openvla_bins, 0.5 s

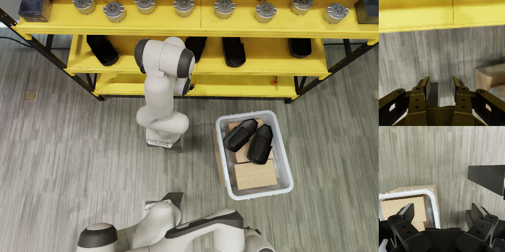R 217 462 854, 0 25 97, -100 2 0, 85. L -31 -254 1351, 3 20 98, 100 8 -5, 33. Camera 1648, 0 -23 -97

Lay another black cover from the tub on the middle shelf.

128 128 128 128 128 128 255 170 144 128 126 130 148 99
